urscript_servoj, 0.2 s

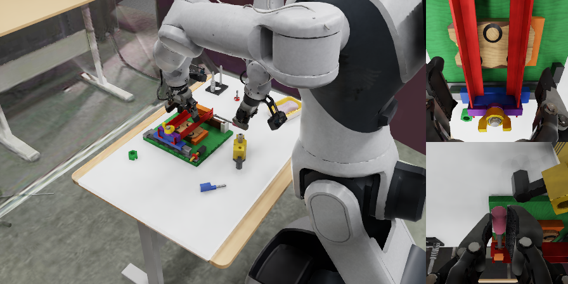R joints 20 -96 -68 -110 -73 -19 29, 299 -94 72, 26 0 -97, 3 100 1, 14. L joints -3 -96 48 -47 3 -36 -29, 468 -3 98, 0 -17 -98, -100 4 0, 90. Camera -219 846 883, 43 -64 -64, -83 -56 0
servoj([0.3404, -1.6750, -1.1835, -1.9143, -1.2770, -0.3319, 0.5147]) # right
rq_move(225) # right
servoj([-0.0456, -1.6753, 0.8408, -0.8200, 0.0556, -0.6258, -0.4984]) # left
rq_move(65) # left

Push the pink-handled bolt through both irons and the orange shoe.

servoj([0.3334, -1.6794, -1.1833, -1.9108, -1.2743, -0.3334, 0.5216]) # right
rq_move(255) # right
servoj([-0.0426, -1.6782, 0.8403, -0.8130, 0.0544, -0.6263, -0.5004]) # left
rq_move(63) # left
